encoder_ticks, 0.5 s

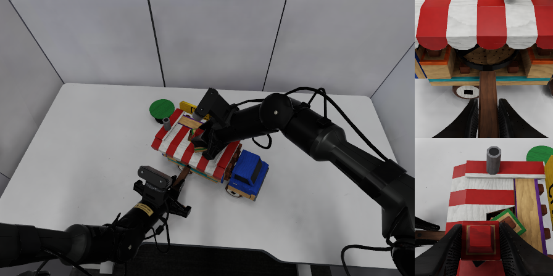R joints 33 103 -83 37 43 -57, 346 32 222, 24 67 -70, 93 -35 -2, 31. L joints -56 91 -22 -46 -41 23, 274 88 111, 79 -34 -50, -40 -92 0, 17. Camera 20 -8 695, 56 4 -83, 7 -100 0
2425,3215,1109,2474,2533,1402,31,1410,3080,1799,1522,1579,2306,17

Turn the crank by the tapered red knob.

2371,3244,1066,2479,2566,1366,0,1410,3079,1799,1521,1579,2309,0
